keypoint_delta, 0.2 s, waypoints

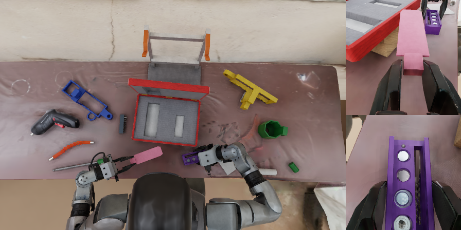R 116 831 -27, -69 71 -14, -23 -3 97, 44. L -139 781 -40, 90 27 34, 35 2 -94, 20. Camera 860, 2 98 17, 100 -2 0

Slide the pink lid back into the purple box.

R500500500490499543510501458 L527520487495507499512508463
